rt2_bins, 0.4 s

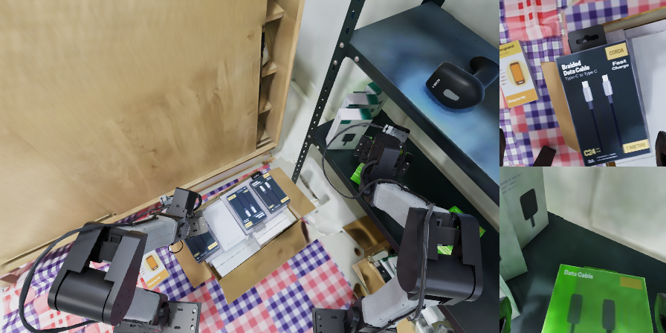R 471 -364 525, 76 -50 -41, -50 -86 11, 97. L 245 234 354, 27 13 -95, 39 -92 -1, 98. Camera -8 31 1226, 49 1 -87, 4 -100 2

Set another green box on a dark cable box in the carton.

0 118 134 119 138 140 125 0 128 128 128 128 128 128 0
